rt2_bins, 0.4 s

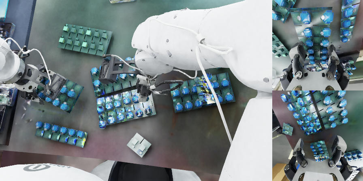R 367 -81 101, -5 27 -96, 99 -9 -7, 101. L 352 230 77, -8 -17 -98, -91 41 0, 75. Camera 146 -200 843, 25 18 -95, 5 -98 -17

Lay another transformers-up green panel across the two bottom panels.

0 151 101 136 125 127 90 39 127 101 139 127 129 89 184
